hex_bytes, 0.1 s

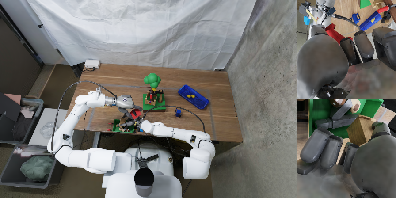R -185 1203 503, -79 56 -25, 2 -39 -92, 38, tips -32 -143 236, -30 -191 237, -7 -141 131, 15 -145 126, 32 -145 125. L -73 1010 497, 39 92 -4, 83 -34 44, 59, tips -54 127 240, -54 198 240, -17 134 146, 1 139 144, 16 149 121. Camera 1299, 2 86 51, 100 -2 0

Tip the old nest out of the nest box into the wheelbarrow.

7FA7F97F9800800800FFF800800800800800800800800800800800800800800800800800800800800800D6B800800800800800800800800800800800800800800800
